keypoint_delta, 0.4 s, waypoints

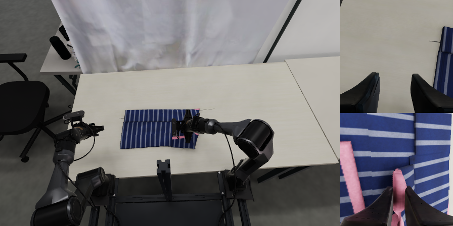R 53 884 443, -21 89 41, 3 -42 91, 12. L -386 766 378, -11 82 56, 98 0 20, 37. Camera 939, -2 86 51, 100 2 0

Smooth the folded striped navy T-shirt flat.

R499500499504497508503507487 L500500500504500501495500499
